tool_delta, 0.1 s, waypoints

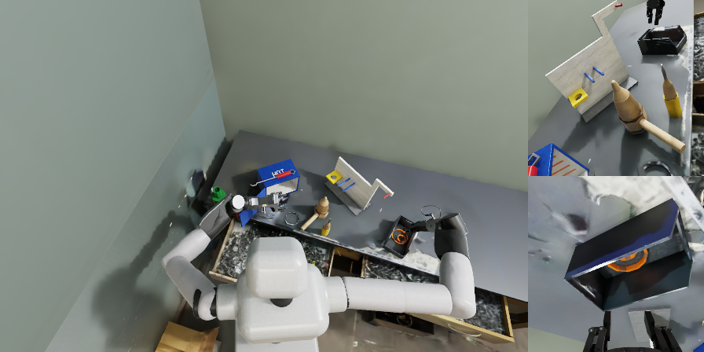R 652 1207 519, -17 90 39, -92 0 -40, 40. L 73 1165 635, 83 48 30, 8 42 -91, 53. Camera 1340, -2 83 56, 100 2 0

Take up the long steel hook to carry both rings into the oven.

R501500500500501500501 L503456426496491515501
